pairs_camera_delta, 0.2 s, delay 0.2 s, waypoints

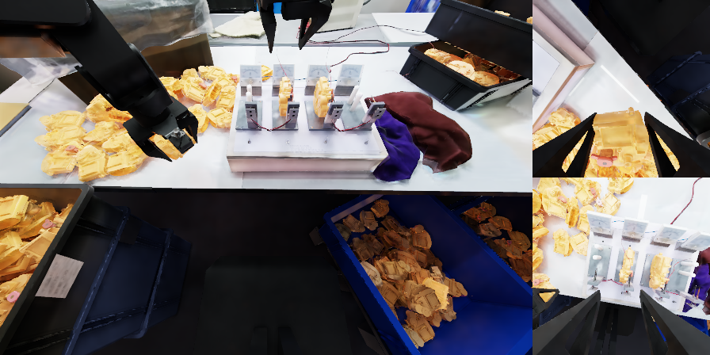R 36 -248 311, -4 21 98, 98 -18 8, 54. L -192 -67 382, 8 48 87, -69 66 -30, 66. Base. Camera 935, 0 -50 -86

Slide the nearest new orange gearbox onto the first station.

R: position x=-7 y=+26 z=-13 rotation rx=+13.9 ry=-11.9 rz=-22.8 grip=+2 | L: position x=+29 y=-14 z=-37 rotation rx=+8.4 ry=+19.1 rz=+0.6 grip=-18 | base forward=-1 left=+0 turn_left=+0.0
